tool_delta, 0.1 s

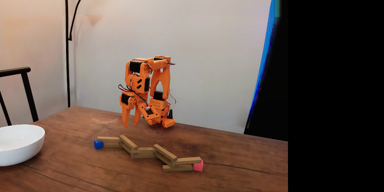R -23 194 463, -1 100 2, 79 -1 61, 23. Camera 275, 2 24 97, 100 -8 0

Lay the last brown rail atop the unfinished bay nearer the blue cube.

R502511489501499500499
